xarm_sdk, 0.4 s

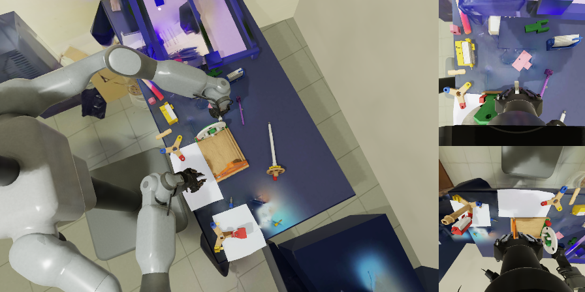R 467 -129 174, 49 5 -87, -11 99 -1, 18. L 633 134 50, 0 2 -100, 100 10 1, 14. Camera 461 -308 1344, 9 23 -97, 93 -36 0
right.set_servo_cartesian([467.2, -129.2, 174.4, -179.5, 29.5, -173.3])
right.set_gripper_position(170)
left.set_servo_cartesian([633.1, 133.9, 50.3, 179.7, -1.2, 95.6])
left.set_gripper_position(129)

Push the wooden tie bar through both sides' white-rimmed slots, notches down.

right.set_servo_cartesian([467.3, -129.4, 174.5, -179.6, 29.5, -173.3])
right.set_gripper_position(166)
left.set_servo_cartesian([633.4, 128.0, 50.1, 179.9, 0.2, 95.7])
left.set_gripper_position(0)
